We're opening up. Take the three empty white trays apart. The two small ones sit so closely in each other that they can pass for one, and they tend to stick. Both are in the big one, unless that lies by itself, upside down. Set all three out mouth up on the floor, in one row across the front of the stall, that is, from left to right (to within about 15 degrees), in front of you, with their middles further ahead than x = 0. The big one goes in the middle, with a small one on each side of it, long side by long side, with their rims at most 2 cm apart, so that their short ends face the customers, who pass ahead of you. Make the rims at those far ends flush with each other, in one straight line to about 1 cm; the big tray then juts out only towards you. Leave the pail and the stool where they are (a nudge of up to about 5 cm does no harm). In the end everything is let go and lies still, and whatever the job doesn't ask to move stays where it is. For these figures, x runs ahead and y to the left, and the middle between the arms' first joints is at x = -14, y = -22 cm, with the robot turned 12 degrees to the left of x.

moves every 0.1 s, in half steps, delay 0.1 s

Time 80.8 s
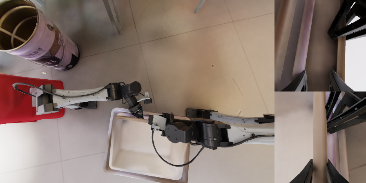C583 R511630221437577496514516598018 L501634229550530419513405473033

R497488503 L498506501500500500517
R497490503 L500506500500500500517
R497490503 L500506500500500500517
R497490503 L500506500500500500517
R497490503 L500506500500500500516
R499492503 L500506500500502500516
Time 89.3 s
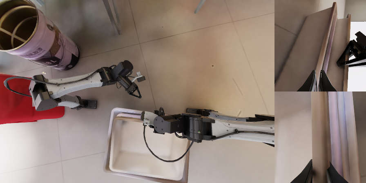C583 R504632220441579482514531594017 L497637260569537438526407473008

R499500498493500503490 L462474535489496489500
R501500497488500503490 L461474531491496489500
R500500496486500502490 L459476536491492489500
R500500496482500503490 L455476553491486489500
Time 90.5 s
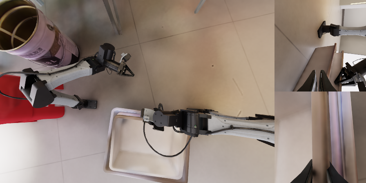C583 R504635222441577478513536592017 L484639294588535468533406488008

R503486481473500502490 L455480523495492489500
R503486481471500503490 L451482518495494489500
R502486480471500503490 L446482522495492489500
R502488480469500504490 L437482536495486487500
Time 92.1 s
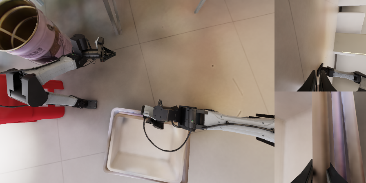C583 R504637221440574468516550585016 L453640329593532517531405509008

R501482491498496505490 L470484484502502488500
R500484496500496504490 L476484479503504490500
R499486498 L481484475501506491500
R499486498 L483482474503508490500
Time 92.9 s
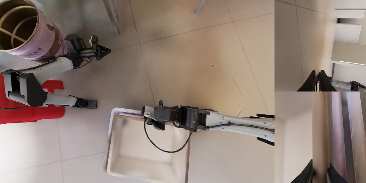C583 R505635219440572465514552584016 L445640334591532527529405513008

R496494502 L495484467503512492500
R496494502 L498484464503514492500
R496494502 L500484463503514492500
R496494500 L500486463503516492500
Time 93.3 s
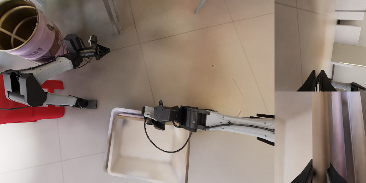C583 R505635219440572465513552584016 L444640335590532529529405514008

R496496502 L500486463503516492500
L502484467503516492500
L506488472503514492500
L504490479501512493500
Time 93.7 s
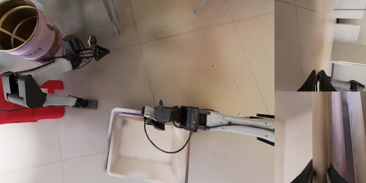C583 R504634219440572465513552585016 L443639332591530527528405513008

L506496487500508496500
L503496492501506497500
hold
hold
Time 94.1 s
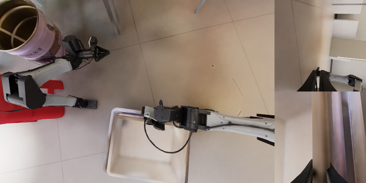C583 R504634219439572465513552585016 L444638330593528523526404511008

hold
hold
hold
R500464500
R501428502
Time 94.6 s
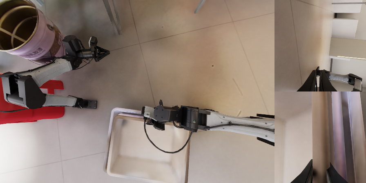C583 R504634219440572465513552585016 L444638330593528522526404511008

R496396502
R491386504500500506490
R491390506
R494404507500502500490
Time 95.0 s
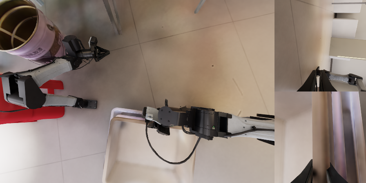C583 R505615220439571466513552585016 L444638330594527522526404510008

R494420513
R495426519498504496490
R501440539498510496490
R507450555501514497490
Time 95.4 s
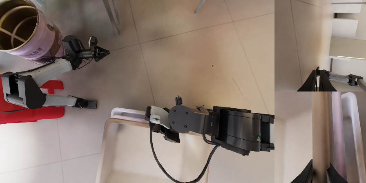C583 R507596222437570467514552584016 L444638330594527522526404510008

R515476569500516496490
R518496577500518496490
R513512568500514494490
R519514568499516492490
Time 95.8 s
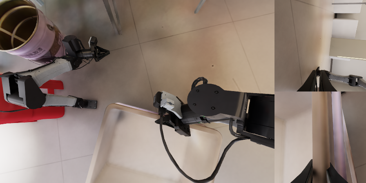C583 R511588234433569474523553582016 L444638330593528523526404511008

R523508568500516494490
R523506566498516496490
R524508570498520496490
R527510571498524496490
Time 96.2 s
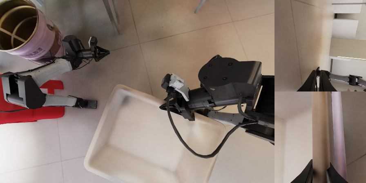C583 R515587248431571483534552579016 L444638330593528523526404511008

R528510564497524497490
R532508567497526497490
R534510568497530497490
R532512567497530497490
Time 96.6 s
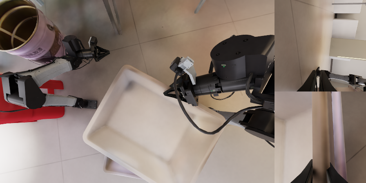C583 R520586261429570493544552573016 L444638330593528523526404511008

R533516571496534495490
R533522575496538495490
R530526570495534493490
R532530573494540491490
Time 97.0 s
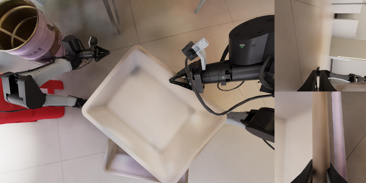C583 R525585273428569506555552565016 L444638330593528523526404511008

R535534576493542492490
R529532561493536492490
R534534568493542492490
R536534574493544494490
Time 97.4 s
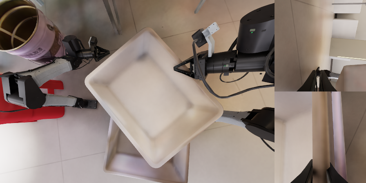C583 R530585284430569519566553553016 L444638330593528523526404511008

R529532560493538494490
R534536568495542493490
R535540574495546493490
R529538561495540493490
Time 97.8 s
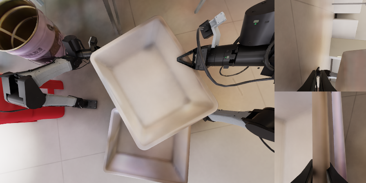C583 R534587294434569530574553540016 L444638330593528523526404511008

R530544570494544491490
R530554579494548491490
R522552569495542493490
R525564578494546491490
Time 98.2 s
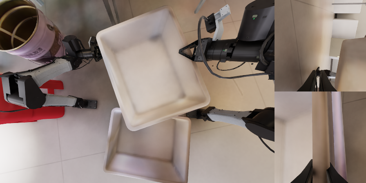C583 R538588303440568541580554527016 L444638330593528523526404511008

R526576585494548490490
R521572573494542490490
R519588574494540490490
R517600573495538489490
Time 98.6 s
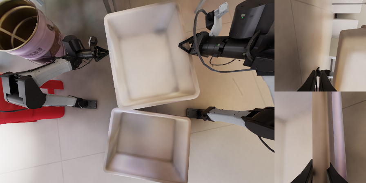C583 R540593312447568550582555513016 L444638330593528523526404511008

R515592563495532489490
R517598558495532487490
R516604556497530488490
R513598553498528490490
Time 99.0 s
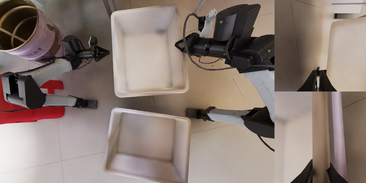C583 R540603320452569554583555504016 L444638330593528523526404511008

R516606550495528489490
R517612547497528488490
R517598543497524488490
R520602537497524488490
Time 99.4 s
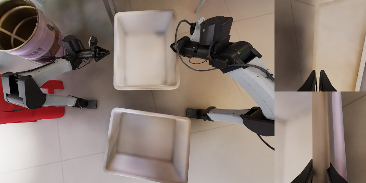C583 R539614325455569556583555498016 L444638330593528523526404511008

R520606533499522487490
R518588527500520489490
R521588520499520487490
R520584518500518489490
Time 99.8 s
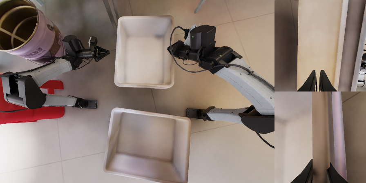C583 R539625328458570557584555495016 L444638330593528523526404511008

R518578518503518490490
R519572514502516488490
R520568511502516488490
R520562511502514488490
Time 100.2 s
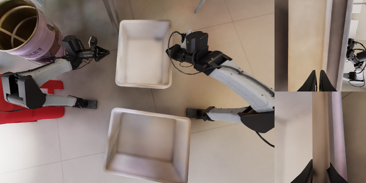C583 R539632329458570558583555493016 L444638330593528523526404511008

R520556511502514488490
R520552511502514488490
R519550510502514488490
R519552510502514488490
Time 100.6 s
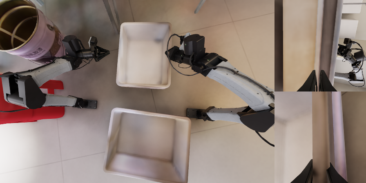C583 R539636329459570558583555493016 L444638330593528523526404511008

R521552509502514488490
R522548511502514488490
R522542511502514488490
R521536509503514490490
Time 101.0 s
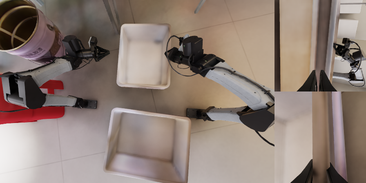C583 R539639329459571558584554493016 L444638330593528523526404511008

R519534510503514490490
R521534509503514490490
R521530509502514488490
R518520508503512490490
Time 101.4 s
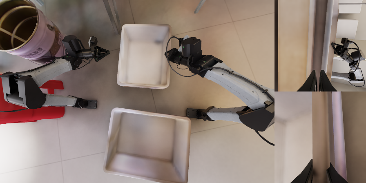C583 R539641329461571559584554491016 L444638330593528523526404511008

R514512507501510493490
R510510504500506494490
R510510504500506496490
R510510503500506496490
R510510503500506496490
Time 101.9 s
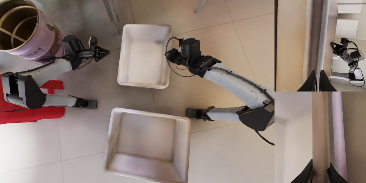C583 R540642330463571560584553490016 L444638330593528523526404511008

R510510503500504496490
R510510503
R508510503
R507510501
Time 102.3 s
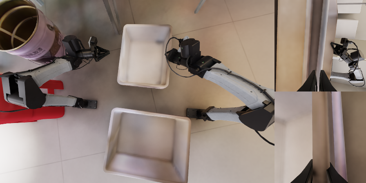C583 R540642330463571560584553489016 L444638330593528523526404511008

R504508500
R504508500
R504508500
R504508500
R504508500
R504508500
R504508500
R504508500
R504508500
R504508500
R504508500 L522514500501500497500
R504508500 L545528499501500493500
